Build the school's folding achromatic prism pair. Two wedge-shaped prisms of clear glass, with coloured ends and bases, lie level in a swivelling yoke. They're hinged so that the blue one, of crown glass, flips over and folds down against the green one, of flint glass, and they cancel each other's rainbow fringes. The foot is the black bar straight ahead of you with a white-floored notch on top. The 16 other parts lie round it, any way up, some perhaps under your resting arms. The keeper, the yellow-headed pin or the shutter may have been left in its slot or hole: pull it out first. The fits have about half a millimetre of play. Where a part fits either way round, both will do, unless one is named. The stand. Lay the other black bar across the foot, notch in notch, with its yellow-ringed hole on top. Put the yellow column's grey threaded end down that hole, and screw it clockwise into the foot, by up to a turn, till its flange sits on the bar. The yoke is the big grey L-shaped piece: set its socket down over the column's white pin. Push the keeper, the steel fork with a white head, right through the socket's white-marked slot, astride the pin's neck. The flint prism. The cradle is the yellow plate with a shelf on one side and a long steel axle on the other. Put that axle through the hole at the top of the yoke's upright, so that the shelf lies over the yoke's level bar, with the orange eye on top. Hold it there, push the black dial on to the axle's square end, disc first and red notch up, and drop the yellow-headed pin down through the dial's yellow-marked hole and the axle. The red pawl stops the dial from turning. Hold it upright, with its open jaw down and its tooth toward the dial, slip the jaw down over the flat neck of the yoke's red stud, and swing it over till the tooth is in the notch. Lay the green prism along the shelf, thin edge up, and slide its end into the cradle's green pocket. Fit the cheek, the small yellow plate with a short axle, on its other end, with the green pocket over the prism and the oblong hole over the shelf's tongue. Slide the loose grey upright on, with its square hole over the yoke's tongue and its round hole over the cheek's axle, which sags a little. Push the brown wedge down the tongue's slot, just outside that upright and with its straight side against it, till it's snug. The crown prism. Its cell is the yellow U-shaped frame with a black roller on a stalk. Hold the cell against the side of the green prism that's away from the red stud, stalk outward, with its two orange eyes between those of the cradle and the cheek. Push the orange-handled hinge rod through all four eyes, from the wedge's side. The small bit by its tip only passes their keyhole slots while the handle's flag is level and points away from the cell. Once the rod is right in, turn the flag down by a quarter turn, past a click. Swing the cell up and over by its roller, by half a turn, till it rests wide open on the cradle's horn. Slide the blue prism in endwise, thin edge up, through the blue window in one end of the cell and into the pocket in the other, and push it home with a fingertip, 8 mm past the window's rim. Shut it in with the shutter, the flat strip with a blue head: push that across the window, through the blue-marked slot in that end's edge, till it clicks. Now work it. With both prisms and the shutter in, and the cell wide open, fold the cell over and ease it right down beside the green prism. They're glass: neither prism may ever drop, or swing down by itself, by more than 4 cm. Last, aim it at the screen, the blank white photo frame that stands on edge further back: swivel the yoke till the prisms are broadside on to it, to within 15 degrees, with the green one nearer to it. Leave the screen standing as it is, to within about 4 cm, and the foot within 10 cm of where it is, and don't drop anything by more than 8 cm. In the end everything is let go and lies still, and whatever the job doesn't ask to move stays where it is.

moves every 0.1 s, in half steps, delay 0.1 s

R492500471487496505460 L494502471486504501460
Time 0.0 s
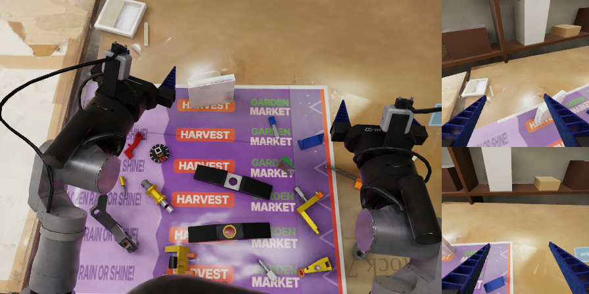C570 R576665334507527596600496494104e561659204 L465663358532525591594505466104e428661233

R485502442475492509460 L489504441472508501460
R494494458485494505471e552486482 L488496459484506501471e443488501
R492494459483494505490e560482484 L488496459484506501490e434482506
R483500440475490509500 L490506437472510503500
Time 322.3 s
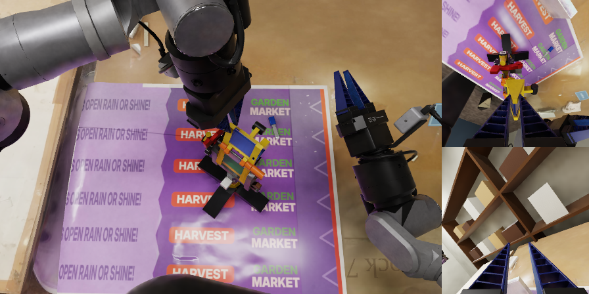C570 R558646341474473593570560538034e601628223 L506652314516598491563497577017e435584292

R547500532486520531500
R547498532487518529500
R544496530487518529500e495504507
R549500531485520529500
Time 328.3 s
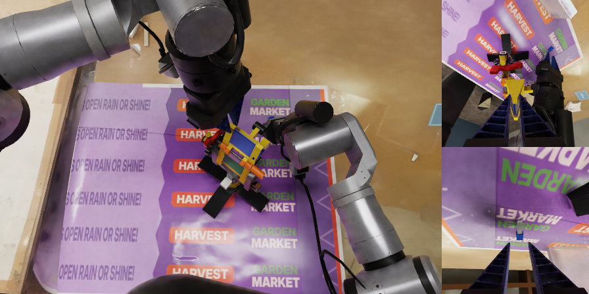C570 R535710342488589543403499477034e564642245 L506652314516598491563497577017e435584292

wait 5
R497510507
R496518511
R498520509
R498516509
R497514507
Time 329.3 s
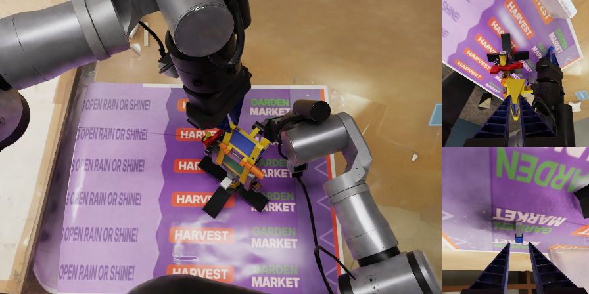C570 R534713344488589543403498477034e562641246 L506652314516598491563497577017e435584292

R499512506e502488512
R499514504e504486511
R505508505
R502506502
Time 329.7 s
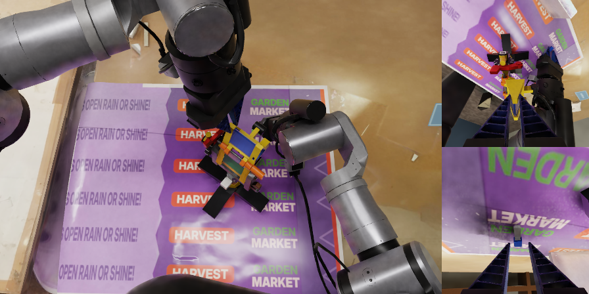C570 R534716345488589543403498476034e562640248 L506652314516598491563497577017e435584292

R501506504
R500506502500498500467
R502502500500498500467
R502502498500500500481
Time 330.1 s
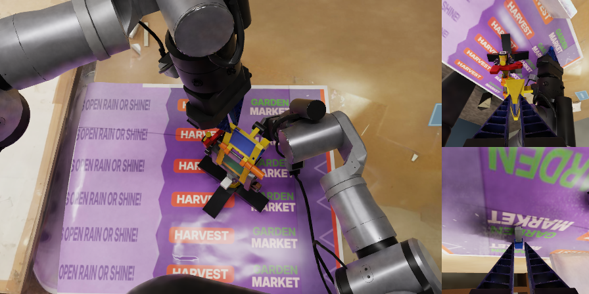C570 R534717346488589543403498476016e561639249 L506652314516598491563497577017e435584292

R502500500500500500488
R504500499500500500488
R504500499500500500488
hold
hold
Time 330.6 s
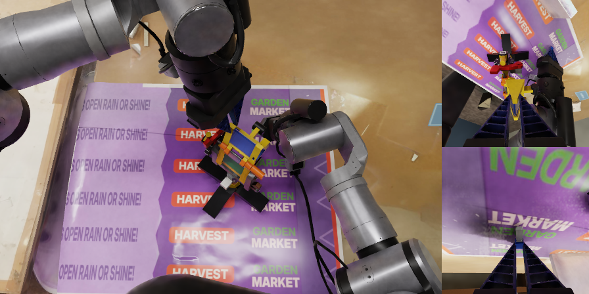C570 R534717346487589543403498476013e562639249 L506652314516598491563497577017e435584292

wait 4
R502460500500500498490
R504418501501498496490
R512392512507486484490
R523388514507478474490
R525384516509476472490
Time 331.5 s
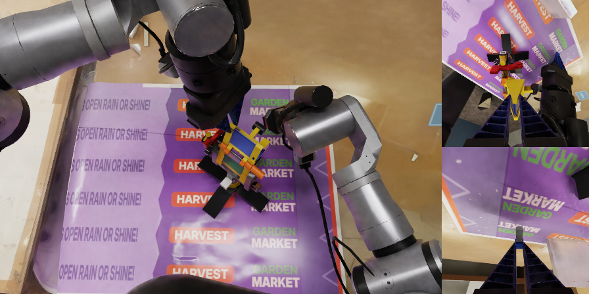C570 R537701346492590544405506470013e568636250 L506652314516598491563497577017e435584292

R525384516509476472490
R527388513509476472490
R525386514509476472490e514462520
R527388513509478472490e510462519
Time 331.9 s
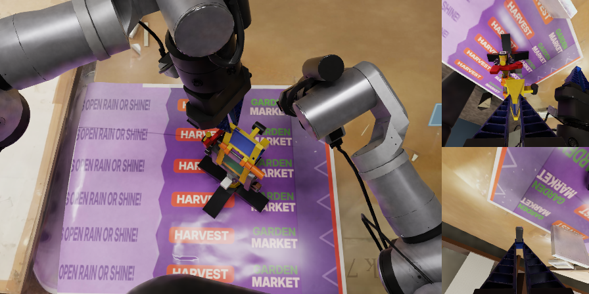C570 R543678348503588548415528454013e574627254 L506652314516598491563497577017e435584292

R525384516509478474490
R529384515509478472490
R527384515509478472490
R527386513509478472490
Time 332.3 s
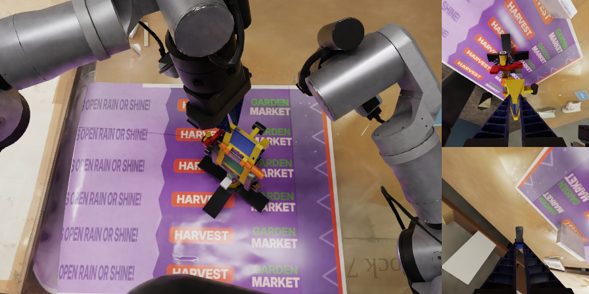C570 R549654351512583554432547443013e577617257 L506652314516598491563497577017e435584292

R529386513509478472490
R529390511509476472490
R527394511507478470490
R522422510507480470490
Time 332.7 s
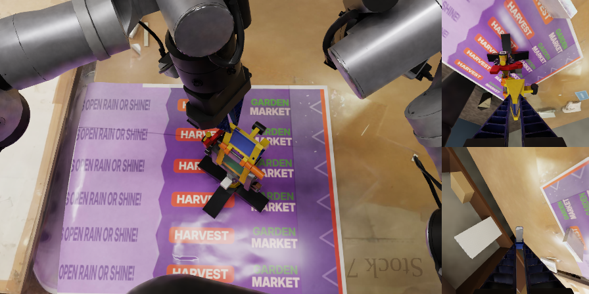C570 R555632353519577561455562436013e580605260 L506652314516598491563497577017e435584292

R518446509507480470490
R513476504502480469490
R509488504504480467490
R509496504504480467490
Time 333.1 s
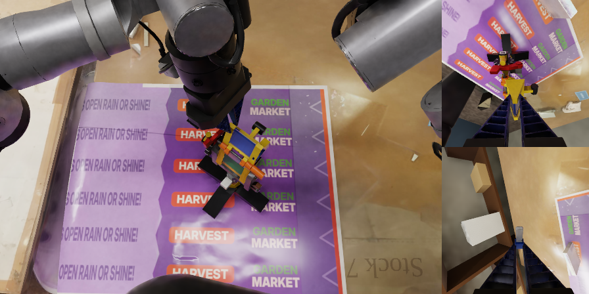C570 R559622354526570567480572433013e582599260 L506652314516598491563497577017e435584292

R507498505502480467490
R509500504502480467490
R507496503504480467490
R509498502502480469490
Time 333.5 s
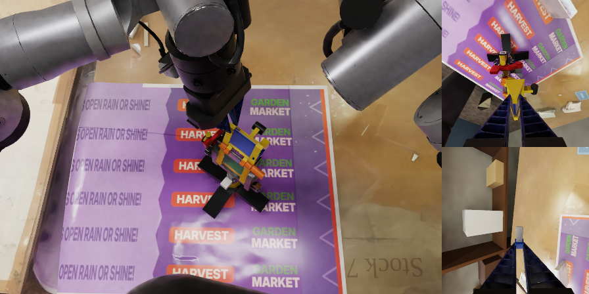C570 R561622355531561573509574434013e584598258 L506652314516598491563497577017e435584292

R507502503502480469490
R511500504504482467490
R507500503502480467490
R507500503502480467490
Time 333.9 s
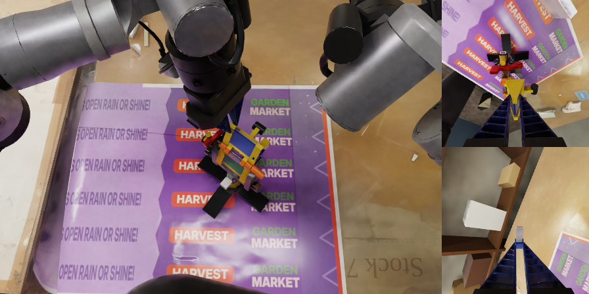C570 R563621356534552579536570438013e588598256 L506652314516598491563497577017e435584292

R509500502502480467490
R509502502502480467490
R509498502502480469490
R507500503502480469490
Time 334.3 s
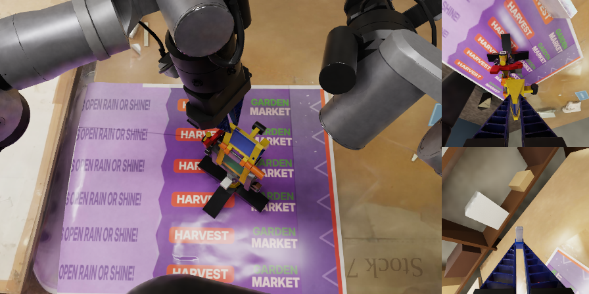C570 R564621357533543584561559447014e591597254 L506652314516598491563497577017e435584292

R509500502504480467490
R504504501501490482490
hold
hold
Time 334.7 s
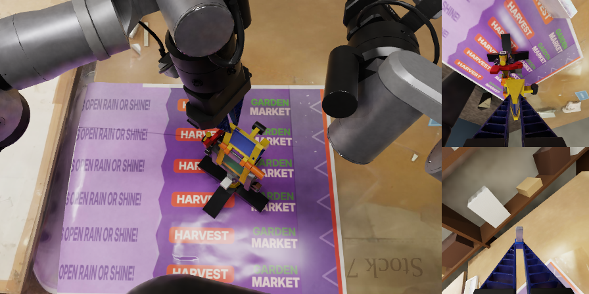C570 R566621357530536588575548454014e594596251 L506652314516598491563497577017e435584292

hold
R502498502501492485490
R507498503503482471490
R504500499502480467490
R501504494502482467490
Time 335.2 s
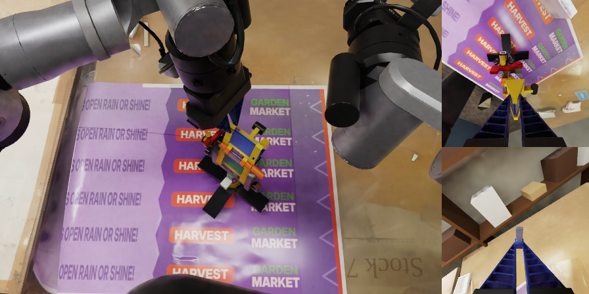C570 R566620357528531591584537461013e596596249 L506652314516598491563497577017e435584292

R490500490504482467490
R487502486504484467490
R481502485504484467490
R481504483504484467490
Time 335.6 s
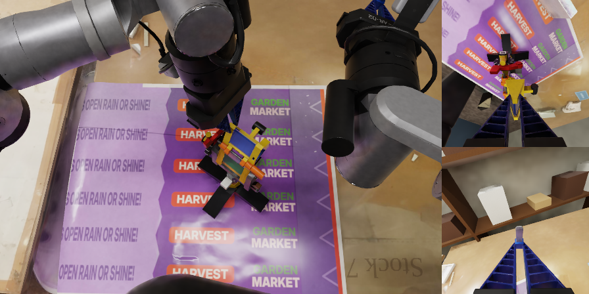C570 R565620356523522595595515473013e598595247 L506652314516598491563497577017e435584292

R481504483504484467490e508512490
R483504483503484465490e508512488
R483502483504484467490
R483502483504484467490
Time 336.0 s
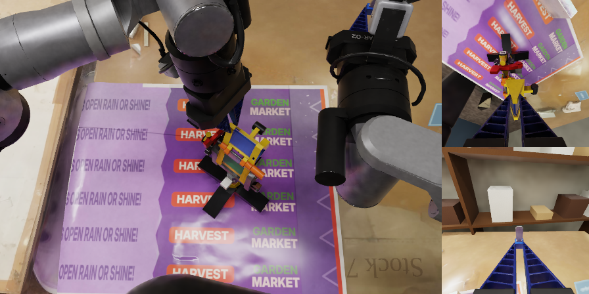C570 R561620352516514598598490485013e600596245 L506652314516598491563497577017e435584292

R481504483504486467490
R481504483504486467490
R483502483503484465490
R483500483505484464490
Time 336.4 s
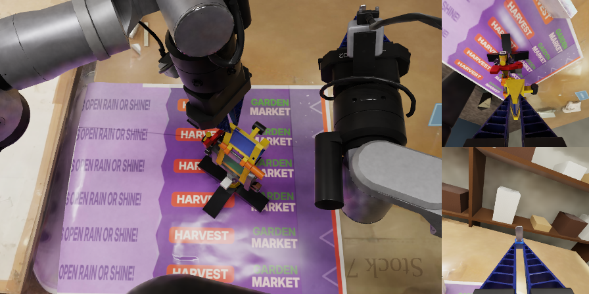C570 R557620349508507599594466495013e601596243 L506652314516598491563497577017e435584292

R481500483506484466490
R479502484504484467490
R481500483504484467490
R481500483504484467490
